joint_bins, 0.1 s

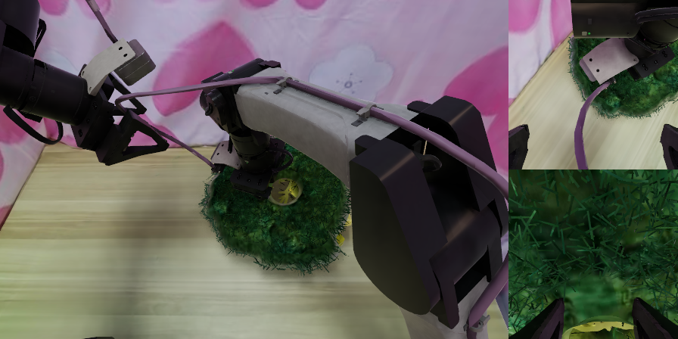R joints 41 128 107 -72 7 -32, 333 27 89, 4 -13 -99, 95 -30 8, 46. L joints 12 87 86 -76 37 57, 316 194 272, 31 -55 -78, -78 -61 12, 90. Camera 55 5 578, 54 8 -84, 9 -100 -4

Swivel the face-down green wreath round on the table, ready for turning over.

127 126 123 130 128 127 130 128 128 128 128 128 128 255
